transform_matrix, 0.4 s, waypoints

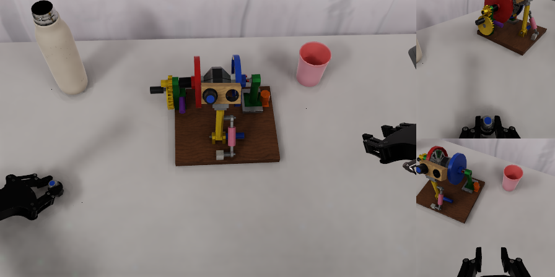R 500 -233 201, 62 26 -74, 38 -92 0, 27. L 529 304 33, 55 -67 -50, -77 -64 0, 19. Camera 172 42 774, 51 -3 -86, -6 -100 0
right matrix: 0.682 0.385 0.622 0.500 0.283 -0.923 0.260 -0.233 0.674 -0.001 -0.739 0.201; gripper: 0.027
left matrix: 0.323 -0.767 0.555 0.529 -0.380 -0.642 -0.666 0.304 0.867 0.005 -0.498 0.033; gripper: 0.019

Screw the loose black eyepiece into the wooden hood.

right matrix: 0.682 0.385 0.622 0.500 0.284 -0.923 0.260 -0.233 0.674 -0.001 -0.739 0.201; gripper: 0.028
left matrix: 0.323 -0.766 0.555 0.519 -0.380 -0.642 -0.666 0.272 0.867 0.004 -0.499 0.053; gripper: 0.000
